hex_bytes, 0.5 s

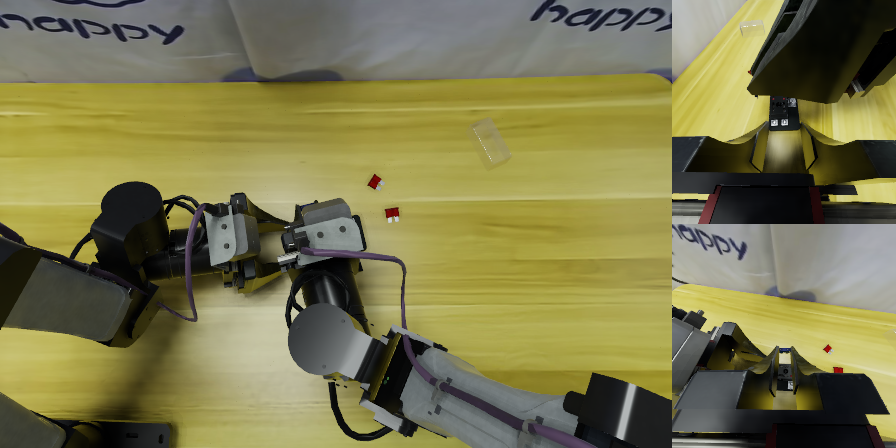R -39 546 146, -26 15 95, 97 3 26, 18. L -67 612 116, 96 24 17, 18 0 -98, 50. Camera 629, -1 97 23, 100 1 0

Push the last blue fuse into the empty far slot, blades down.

6A57FC7A780D79A763F528008077FF800800800998
